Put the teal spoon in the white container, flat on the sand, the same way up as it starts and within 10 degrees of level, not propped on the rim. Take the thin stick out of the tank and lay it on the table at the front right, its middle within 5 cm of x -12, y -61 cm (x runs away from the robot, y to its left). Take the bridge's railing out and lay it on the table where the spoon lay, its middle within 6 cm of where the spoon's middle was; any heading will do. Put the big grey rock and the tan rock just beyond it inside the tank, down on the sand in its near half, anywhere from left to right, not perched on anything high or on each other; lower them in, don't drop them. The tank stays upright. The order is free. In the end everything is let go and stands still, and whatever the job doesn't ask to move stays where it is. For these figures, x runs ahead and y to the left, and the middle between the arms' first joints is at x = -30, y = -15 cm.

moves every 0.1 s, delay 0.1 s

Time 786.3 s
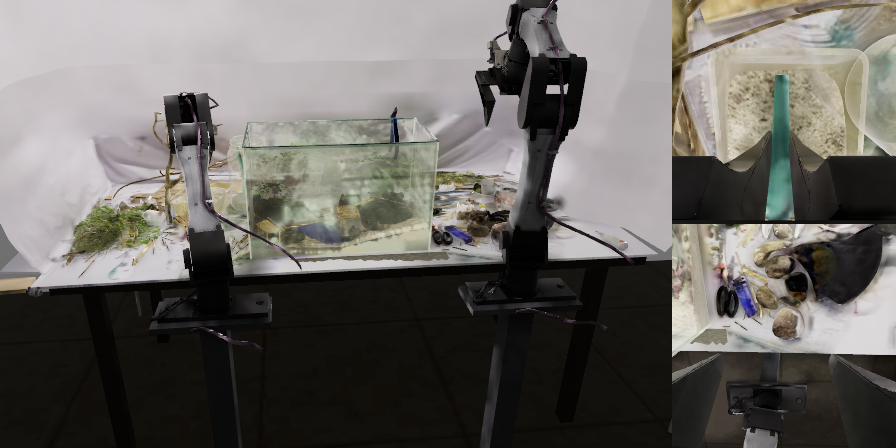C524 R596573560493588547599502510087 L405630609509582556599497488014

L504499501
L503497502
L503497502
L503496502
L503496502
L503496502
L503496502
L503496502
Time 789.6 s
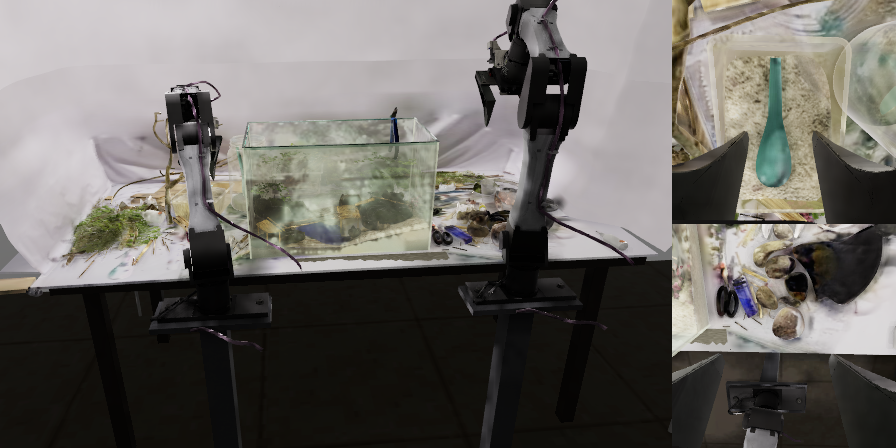C524 R596573560493588547599502510087 L407622605508585552599497489053

L517423476508505505500
L522422474509506507500
L525427471508507507500
L526435467506507507500
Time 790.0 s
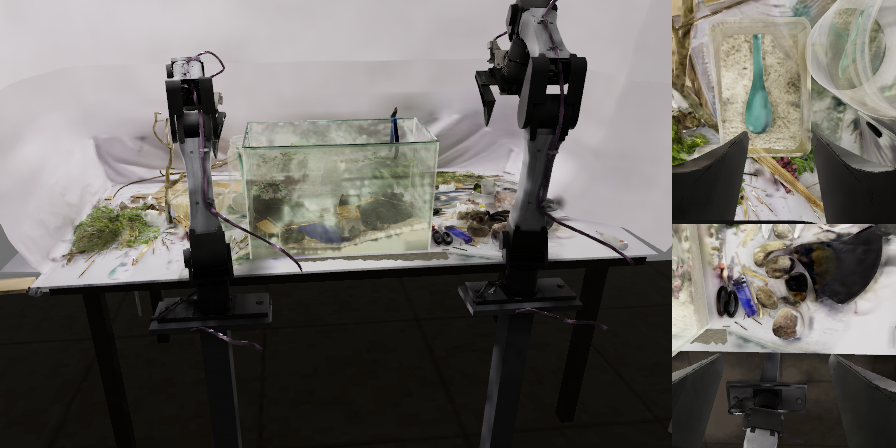C524 R596573560493588547599502510087 L413602597508583555599500486053

L526441465505507507500
L527445464505508507500
L529445463506508507500
L528451467507508507500
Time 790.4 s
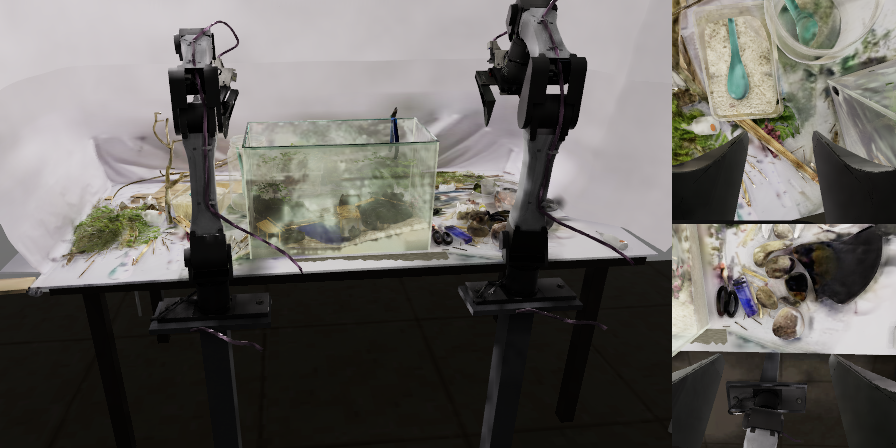C524 R596573560493588547599502510087 L424586584509583555597503478053

L526458471507508506500
L524466473505507506500
L514478481503505505500
L518486484501506505500
